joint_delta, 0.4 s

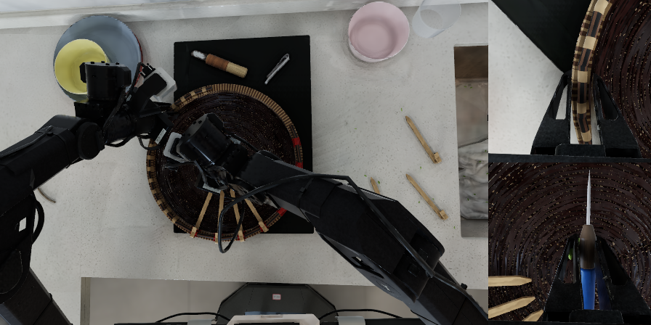R joints 50 137 -108 18 -6 -20, 351 110 49, 23 46 -86, 90 -43 1, 13. L joints -13 119 -81 11 -11 34, 454 181 47, 31 -35 -88, -75 -66 0, 14. Camera 297 -26 706, 6 9 -99, -6 -99 -10

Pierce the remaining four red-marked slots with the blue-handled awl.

R493520518472506496520 L500500500500500500486
